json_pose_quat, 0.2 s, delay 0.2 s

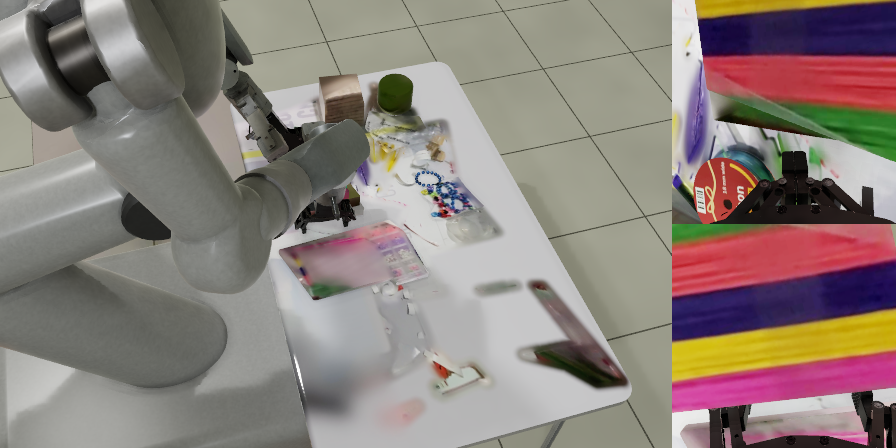R 276 71 24, 2 27 -96, 100 -7 0, 69. L 271 219 28, 48 -30 -82, -87 -12 -47, 0. Camera 58 -763 1101, 17 60 -78, 96 -27 0
{"right": {"position": [0.276, 0.071, 0.024], "rotation": [0.093, -0.724, -0.676, -0.101], "gripper": 0.069}, "left": {"position": [0.271, 0.219, 0.028], "rotation": [0.062, -0.688, 0.662, -0.291], "gripper": 0.000}}

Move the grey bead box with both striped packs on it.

{"right": {"position": [0.277, 0.088, 0.019], "rotation": [0.092, -0.726, -0.674, -0.102]}, "left": {"position": [0.270, 0.203, 0.014], "rotation": [0.061, -0.686, 0.663, -0.293]}}
